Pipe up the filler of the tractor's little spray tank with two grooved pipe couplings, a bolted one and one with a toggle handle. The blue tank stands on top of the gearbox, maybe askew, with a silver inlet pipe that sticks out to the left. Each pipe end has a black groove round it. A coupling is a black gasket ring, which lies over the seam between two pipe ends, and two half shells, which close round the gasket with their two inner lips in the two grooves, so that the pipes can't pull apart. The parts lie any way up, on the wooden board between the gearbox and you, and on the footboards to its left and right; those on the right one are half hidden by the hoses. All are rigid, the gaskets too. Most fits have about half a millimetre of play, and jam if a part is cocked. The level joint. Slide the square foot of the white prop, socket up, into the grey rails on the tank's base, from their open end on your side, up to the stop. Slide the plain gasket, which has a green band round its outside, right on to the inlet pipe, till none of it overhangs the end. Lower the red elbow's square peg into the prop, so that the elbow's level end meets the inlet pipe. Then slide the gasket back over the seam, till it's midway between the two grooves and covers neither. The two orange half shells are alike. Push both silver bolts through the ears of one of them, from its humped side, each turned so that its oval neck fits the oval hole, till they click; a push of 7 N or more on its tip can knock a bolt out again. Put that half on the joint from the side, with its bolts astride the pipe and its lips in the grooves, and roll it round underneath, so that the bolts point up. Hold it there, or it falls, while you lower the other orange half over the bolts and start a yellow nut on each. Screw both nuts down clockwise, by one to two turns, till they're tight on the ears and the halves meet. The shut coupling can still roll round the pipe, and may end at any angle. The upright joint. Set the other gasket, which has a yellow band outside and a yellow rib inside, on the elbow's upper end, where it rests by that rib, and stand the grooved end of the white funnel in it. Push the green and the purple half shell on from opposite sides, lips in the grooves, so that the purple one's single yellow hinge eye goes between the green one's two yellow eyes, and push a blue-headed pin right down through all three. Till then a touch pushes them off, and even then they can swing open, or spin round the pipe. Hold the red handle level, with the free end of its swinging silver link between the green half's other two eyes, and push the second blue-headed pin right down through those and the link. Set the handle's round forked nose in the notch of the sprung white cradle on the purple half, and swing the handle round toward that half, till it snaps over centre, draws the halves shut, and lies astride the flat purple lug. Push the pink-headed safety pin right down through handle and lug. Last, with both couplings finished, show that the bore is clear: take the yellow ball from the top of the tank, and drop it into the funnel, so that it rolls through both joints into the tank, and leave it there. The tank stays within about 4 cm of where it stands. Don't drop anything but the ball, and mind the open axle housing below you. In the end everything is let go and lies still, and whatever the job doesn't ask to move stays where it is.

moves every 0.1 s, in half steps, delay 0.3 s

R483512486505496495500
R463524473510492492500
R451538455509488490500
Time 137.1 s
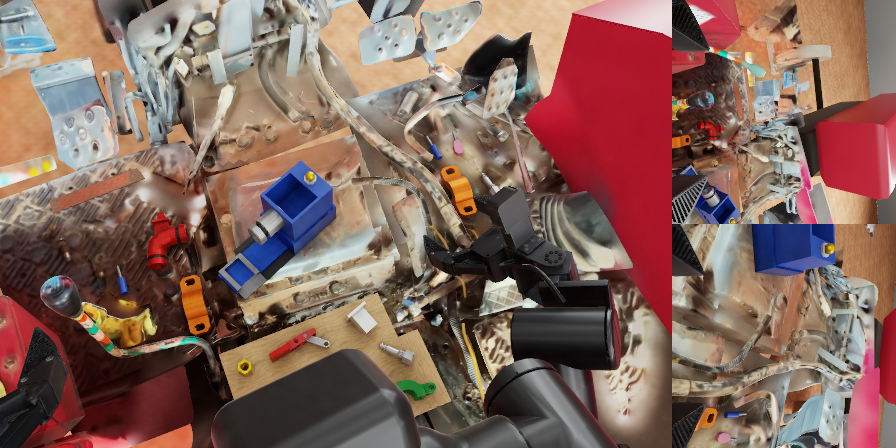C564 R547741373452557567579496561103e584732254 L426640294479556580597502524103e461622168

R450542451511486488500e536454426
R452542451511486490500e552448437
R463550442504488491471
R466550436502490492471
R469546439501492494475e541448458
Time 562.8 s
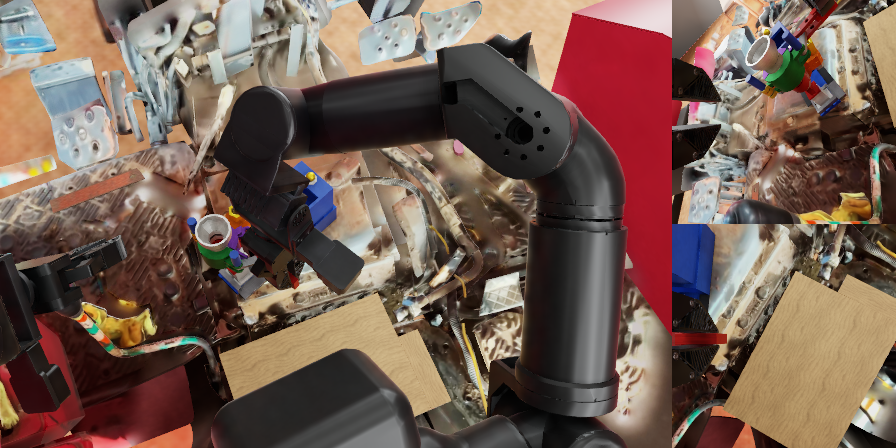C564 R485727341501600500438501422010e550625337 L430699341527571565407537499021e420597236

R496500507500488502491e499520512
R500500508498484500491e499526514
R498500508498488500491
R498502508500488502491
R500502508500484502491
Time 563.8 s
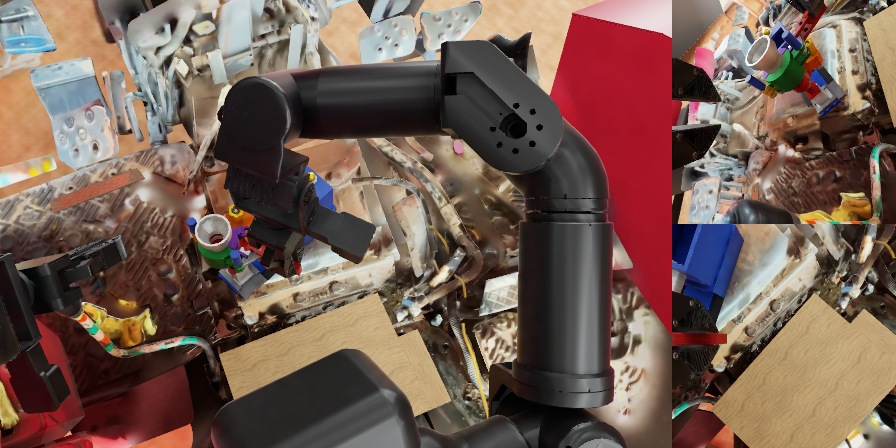C564 R486727346502600501460501408010e548633341 L430699341527571565407537499021e420597236

R498502508498478501491
R496502507498478500491
R497500505498478501491e491516504
R497500503498476501491e495512503
R499498498500484500491
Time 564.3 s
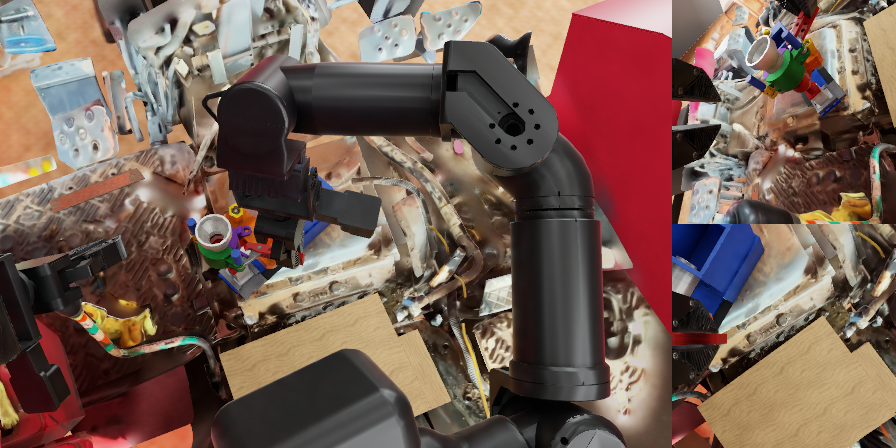C564 R487727349502600501480502402010e547638343 L430699341527571565407537499021e420597236

R496500493
R499502496
hold
hold
hold
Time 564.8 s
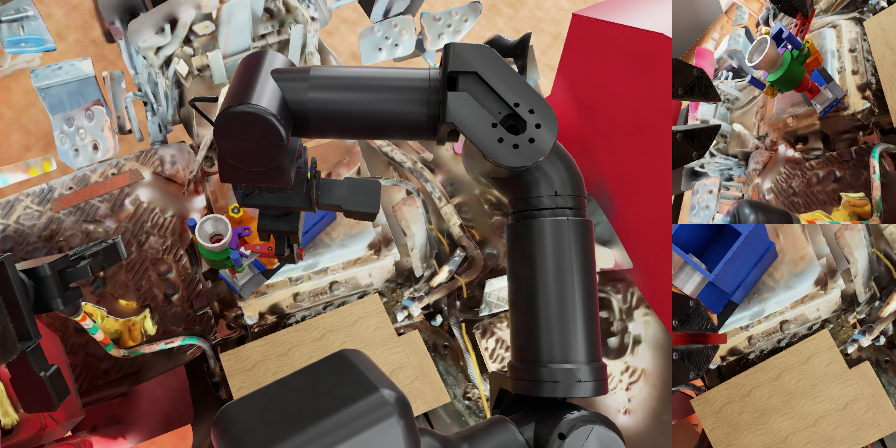C564 R486726350501600501490501400010e546640343 L430699341527571565407537499021e420597236

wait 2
R499500504500490500491
R500500510500480500491
R497498503498480500491
R499498506498480500491
R500498508500478500491
R501498504500480500491
R499500504498480500491e510460486
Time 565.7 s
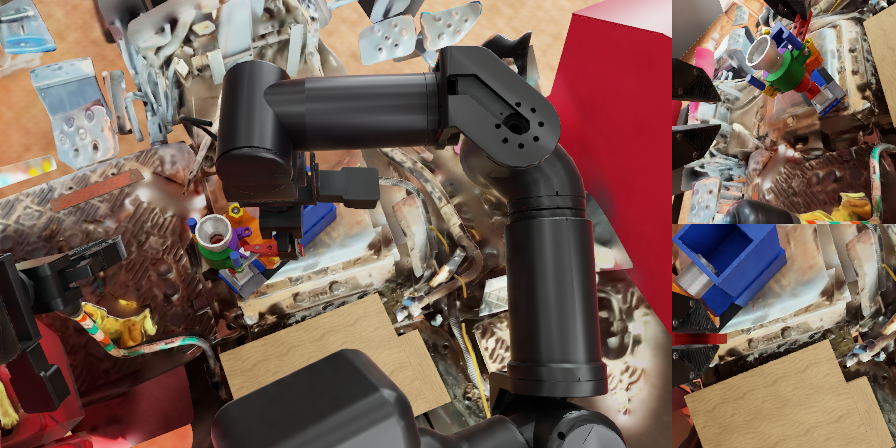C564 R486727353501600501505501400010e547639343 L430699341527571565407537499021e420597236

R498500510500478500491e507444479
R506494518504486499491
R503496513502486499491
R497498512500480500491
R498498508502486500491e501472486
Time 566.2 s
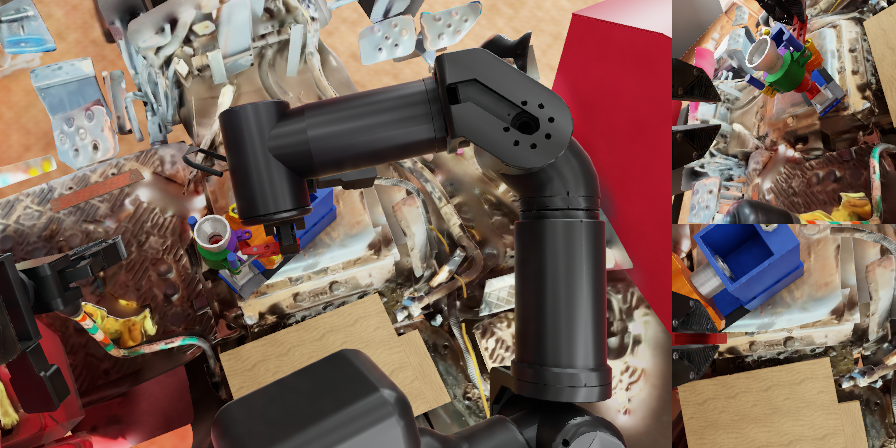C564 R485727354501600501522500402010e548634341 L430699341527571565407537499021e420597236

R500498508502486500491e501472486
R499496514502480499491
R500498510500486498491
R498498508500486500491
R497498512500480500491
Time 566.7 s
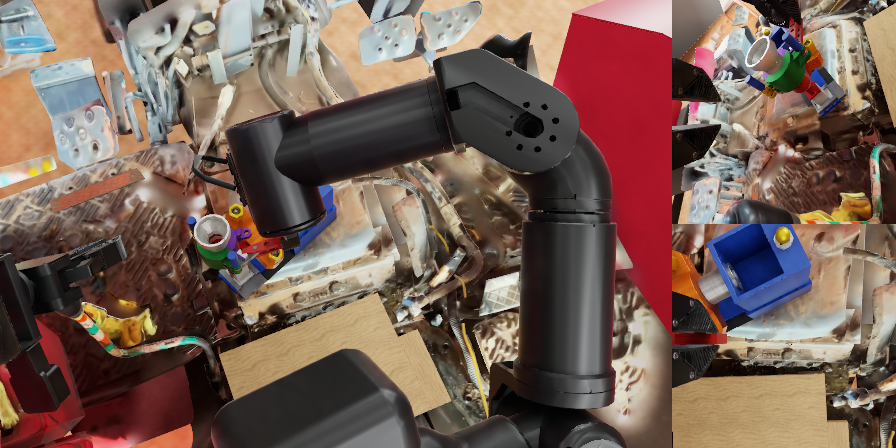C564 R485727357501600501538501407010e549629339 L430699341527571565407537499021e420597236

R500498508500486500491
R498498508500488500491
R494498509500482500491
R494498507500484500491
R496498507500484500491
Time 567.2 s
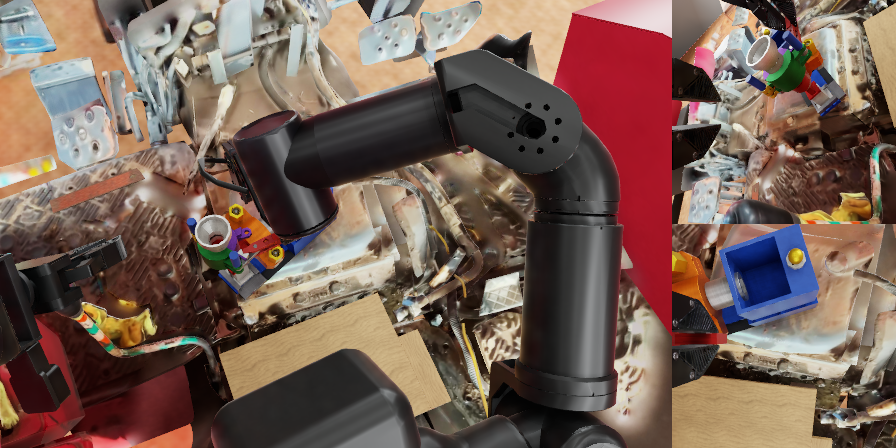C564 R484727359501600501550501413010e550628338 L430699341527571565407537499021e420597236

R494498509500482500491
R496498509500484500491
R495498511500484500491
R495498513500482500491
R495498511500484500491
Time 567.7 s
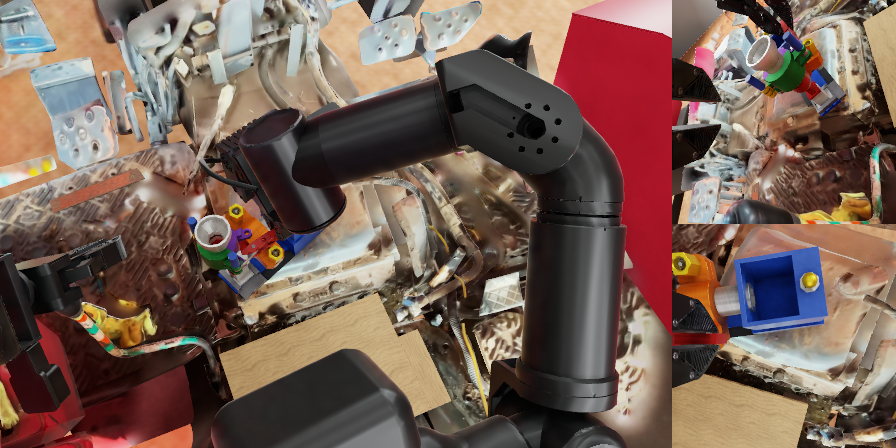C564 R482727360501600501564501423010e551627338 L430699341527571565407537499021e420597236

R495498511500484500491
R495498513500482500491
R495498511500486500491
R496500509500486500491
R492500508500482500491
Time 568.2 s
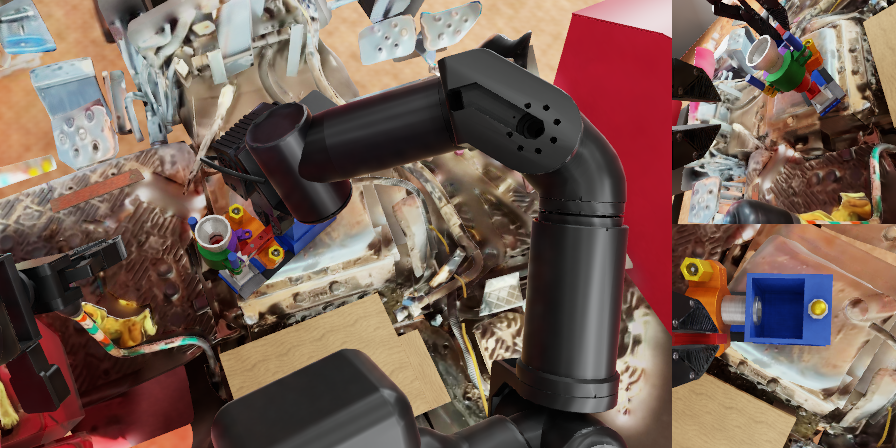C564 R480727362501600502577500436010e552628338 L430699341527571565407537499021e420597236

R492500508500484500491
R492500508500484500491
R492498508500480500491
R492500508500482500491
R492500508500484500491
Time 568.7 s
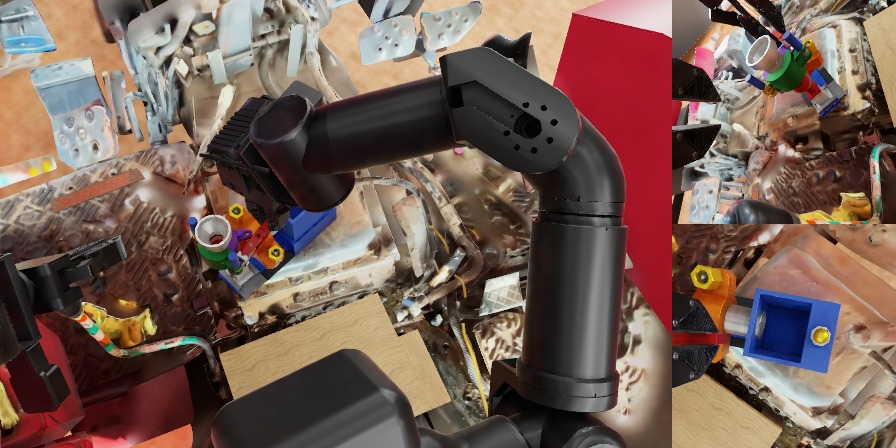C564 R478727364500600502586501449010e552628339 L430699341527571565407537499021e420597236

R492500508500482500491
R492500508500484500491
R492498508500484500491
R492498508500482500491
R492498508500484500491
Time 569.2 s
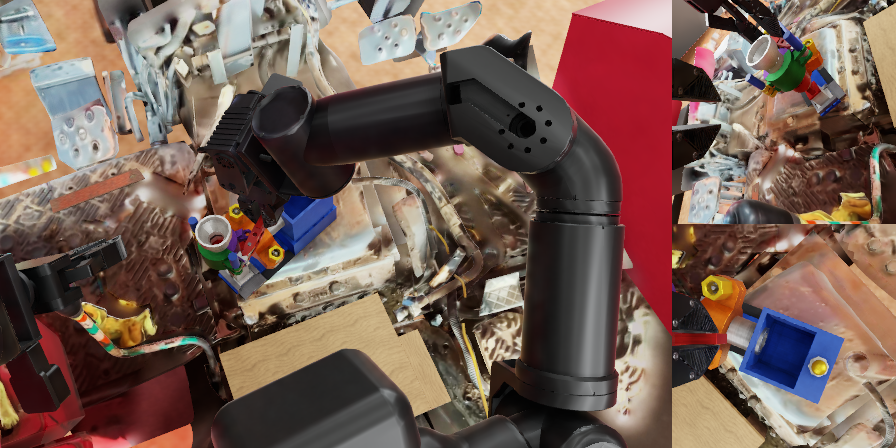C564 R475727365500600502593501464010e551630340 L430699341527571565407537499021e420597236

R490500508500484498491
R488500505500480498491
R491500504500486500491
R493500504500486500491
R488498505500482500491
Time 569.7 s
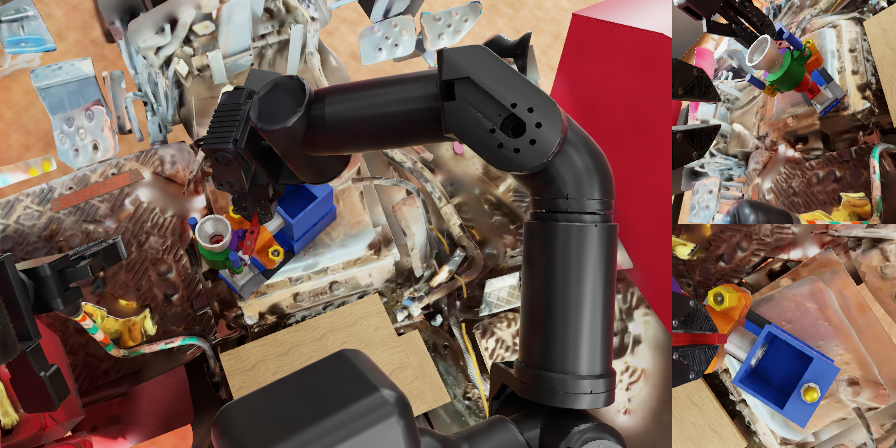C564 R472727366500600502598500482010e550632340 L430699341527571565407537499021e420597236

R491498504500486500491
R491500504500486500491
R488498505500482500491
R492498506500486500491
R493500504500486500491
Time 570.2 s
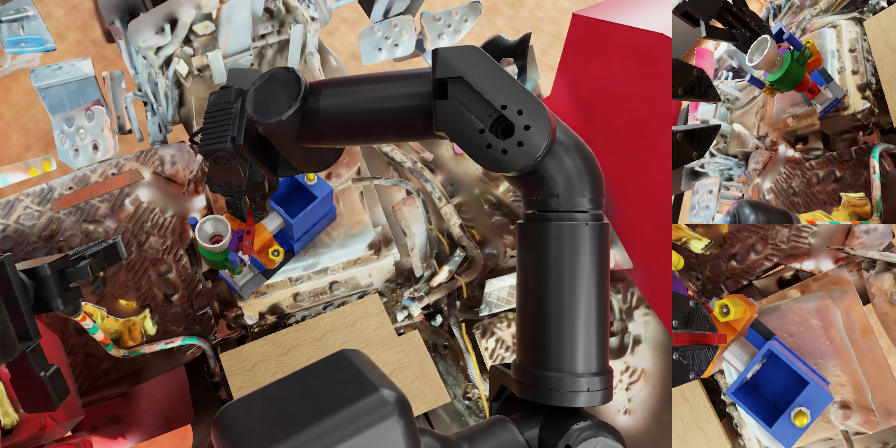C564 R470727366500600502600500496010e548634341 L430699341527571565407537499021e420597236

R489498503500482500491
R489500502500486500491
R494500501
hold
hold
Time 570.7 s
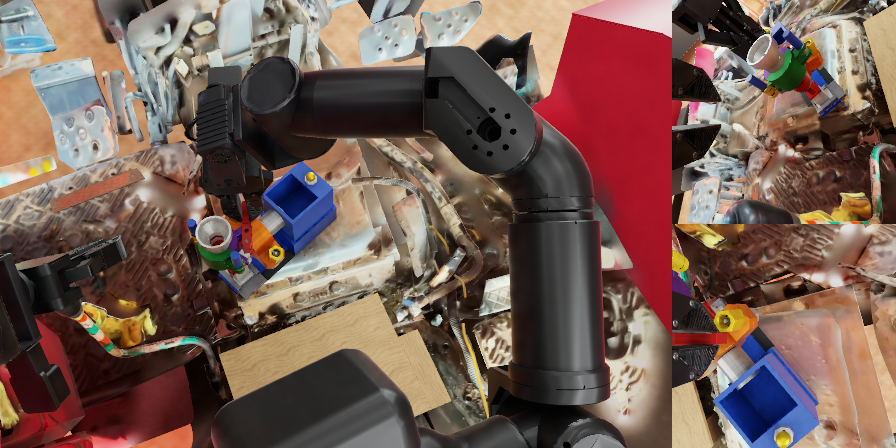C564 R468727367500600502599500510010e546636341 L430699341527571565407537499021e420597236

hold
R498500500500500500517
R500500500500500500517
R500500500500500500515
R501500502500500500506
hold
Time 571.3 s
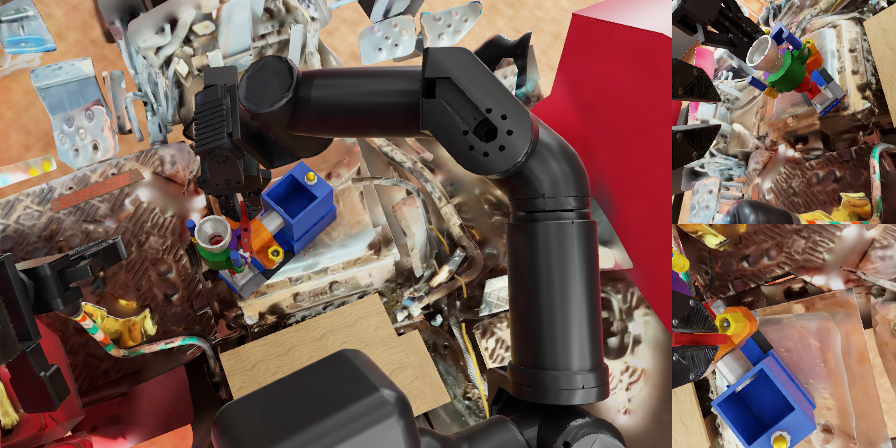C564 R467727367500600502599500511020e545636342 L430699341527571565407537499021e420597236

hold
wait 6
R500488500
R500476500
R498460500
R498452500
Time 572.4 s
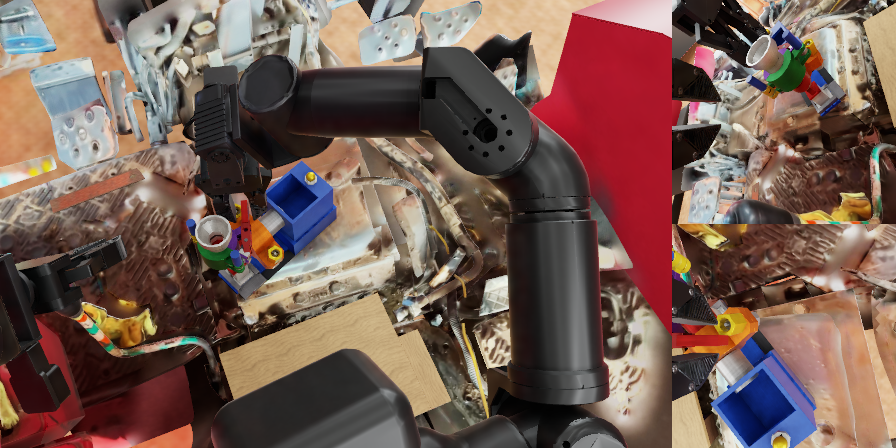C564 R468726367500600502599500511026e546635341 L430699341527571565407537499021e420597236

R501452504512506503500
R506456510523512506500
R519464507530512505500
R530470511532514504500
R540480514534516504500
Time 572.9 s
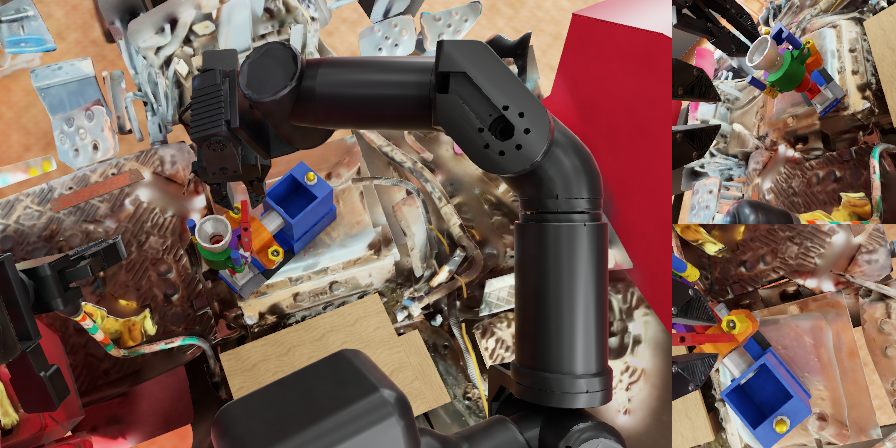C564 R468716368498600510600501506026e549629339 L430699341527571565407537499021e420597236

R546486515534516504500e522440460
R556496516534514504500e515442456
R565500522534514502500
R571510521531514501505
R571516521529514501505
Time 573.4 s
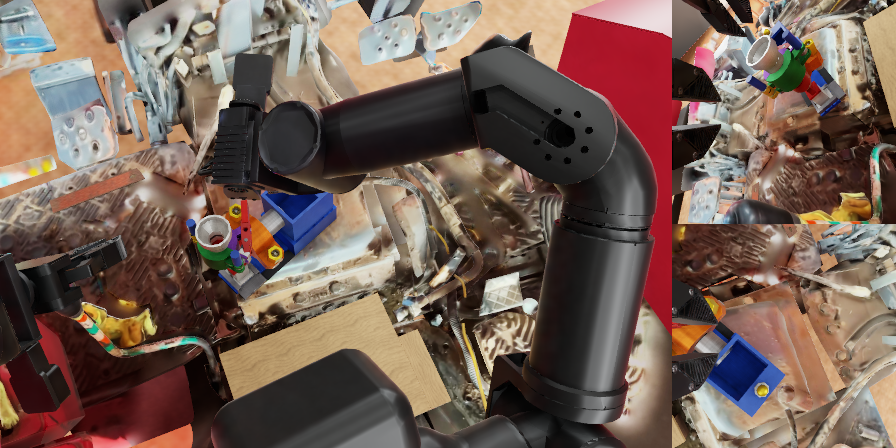C564 R478712374497592540599507492026e555617332 L430699341527571565407537499021e420597236

R556514516520510501500e485476476
R552518515516506500500e478478478
R561514527523508499500
R570526525521510499500
R567532520519508498500
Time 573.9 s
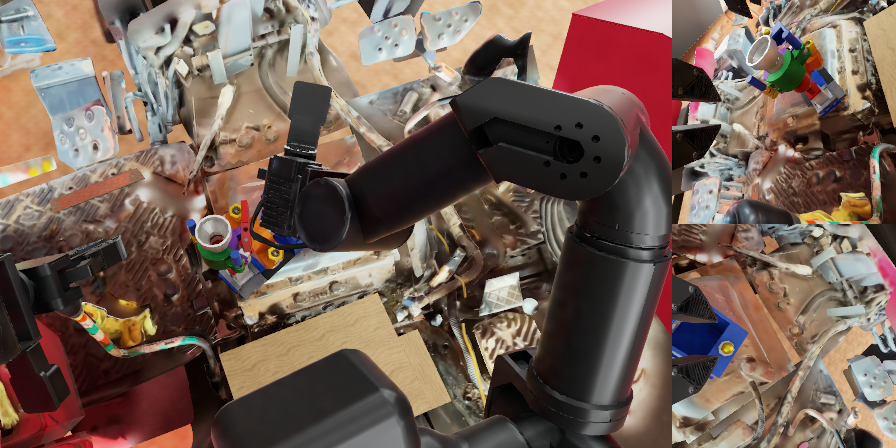C564 R492714380499580560598514483030e556612327 L430699341527571565407537499021e420597236

R565534522516506500500
R565536522515506499500e482520516
R545526511507504498500e482510506
R540524512507502498500
R550526524510502500500
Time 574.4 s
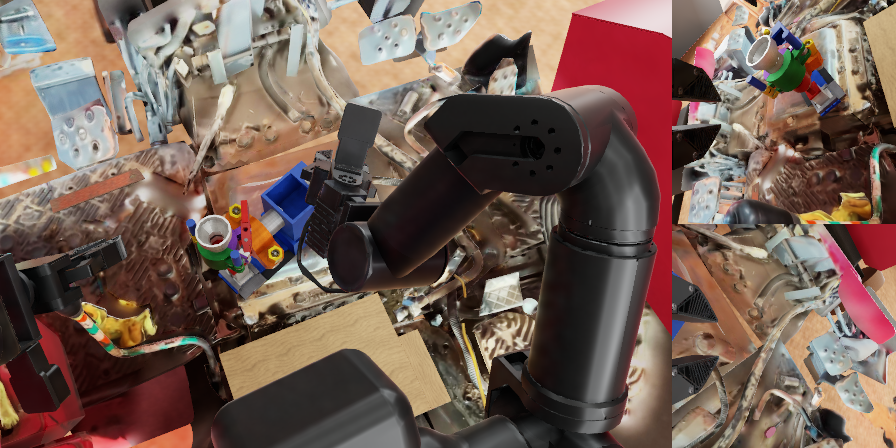C564 R509720388503567574596519478030e553615330 L430699341527571565407537499021e420597236

R566540524509504498500
R544528513505504497500
R542528512505502497500e490522514
R548528524508500500500e494528517
R561536529509502498500
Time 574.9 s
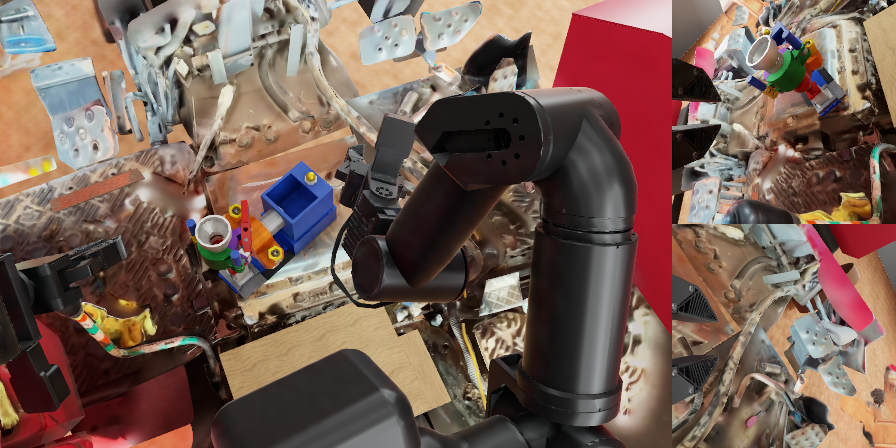C564 R520726394506561579595520477030e552621334 L430699341527571565407537499021e420597236

R541524518
R541528518503500497500
R544530531
R564540534505502497500
R540524520e500522510
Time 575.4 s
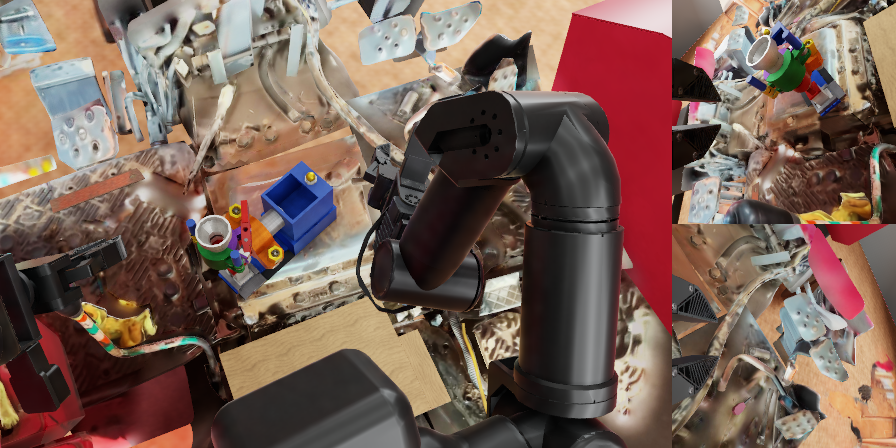C564 R529732400505556583596522480030e552628339 L430699341527571565407537499021e420597236

R539530518501498496500e494516507
R536530531503494497500
R559538537501498496500
R538526522
R538526523499498496500
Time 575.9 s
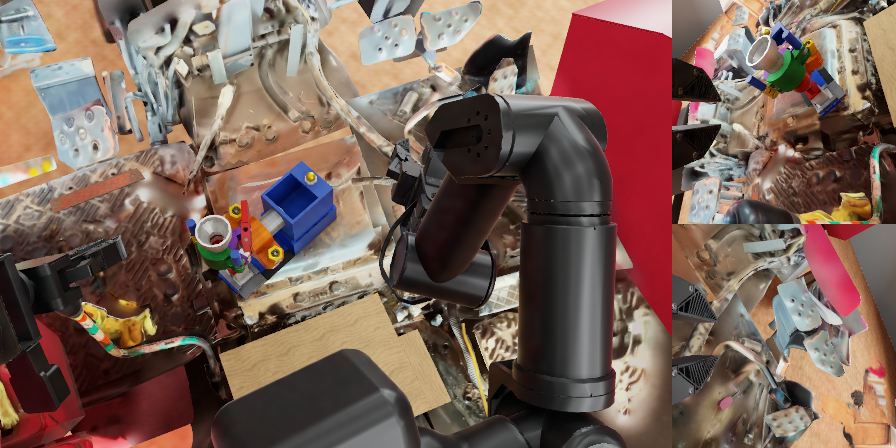C564 R540739407504553585596521482030e554634342 L430699341527571565407537499021e420597236

R538536532499492496500e492522508
R555542538499494494500e493528511
R534526523499496496500
R530530522497494495500
R533540533495488495500
